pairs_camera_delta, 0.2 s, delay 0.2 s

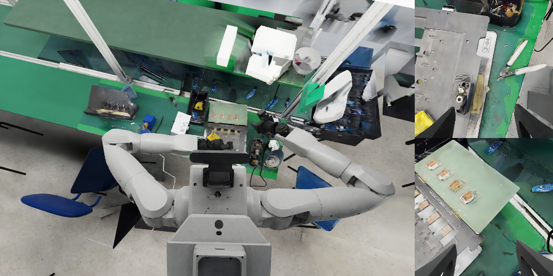R 289 -98 1273, -45 -32 83, 77 -61 18, 60. L 97 73 1304, 54 15 83, 9 97 -24, 58. Camera 1436, -1 -30 -95

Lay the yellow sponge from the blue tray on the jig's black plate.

R: position x=+0 y=+0 z=+0 grip=-1 | L: position x=+36 y=+46 z=-8 rotation rx=+0.4 ry=+4.7 rz=+16.6 grip=-15
